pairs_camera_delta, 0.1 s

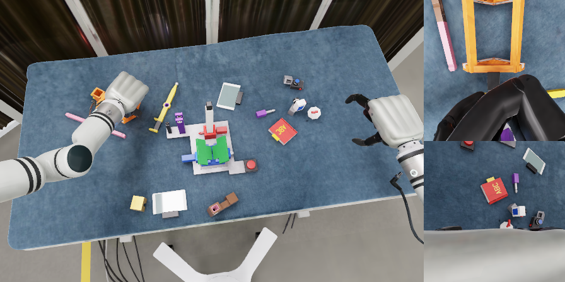R 335 -46 642, -51 7 86, -22 -98 -5, 84, tips -24 79 127, -34 149 136, -30 86 77, -42 86 60, -61 81 54. L -218 -97 762, -2 35 94, 47 -82 32, 25, tips 9 94 111, 33 116 140, 31 83 84, 45 84 67, 61 81 58. Camera 760, 0 -36 -93

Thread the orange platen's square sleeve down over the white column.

R: rotation rx=-0.1 ry=+0.0 rz=+0.0 grip=+7 thumb thumb_x=+0 thumb_y=+0 thumb_z=+0 index index_x=+0 index_y=+0 index_z=+0 ring ring_x=+0 ring_y=+0 ring_z=+0 | L: position x=-4 y=-2 z=+0 rotation rx=+0.2 ry=-0.5 rz=-0.3 grip=+7 thumb thumb_x=+0 thumb_y=+0 thumb_z=-1
